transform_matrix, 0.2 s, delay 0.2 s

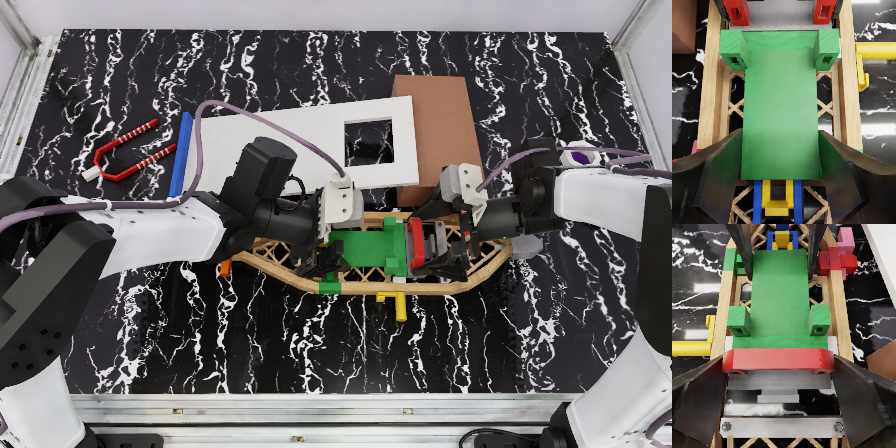R 297 -145 51, 0 94 -34, 100 0 0, 82. L 297 -35 34, 0 -87 -50, -100 1 -2, 58. Camera -10 -11 724, 45 -1 -89, 0 -100 1
right matrix: 0.004 1.000 -0.001 0.297 0.337 0.000 0.942 -0.145 0.942 -0.004 -0.337 0.051; gripper: 0.082
left matrix: -0.018 -1.000 0.003 0.297 -0.497 0.006 -0.867 -0.035 0.867 -0.018 -0.497 0.034; gripper: 0.058

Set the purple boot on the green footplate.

right matrix: 0.014 1.000 -0.004 0.296 0.337 -0.001 0.941 -0.146 0.941 -0.015 -0.337 0.050; gripper: 0.086
left matrix: -0.010 -1.000 -0.001 0.297 -0.506 0.006 -0.862 -0.034 0.862 -0.008 -0.506 0.033; gripper: 0.071
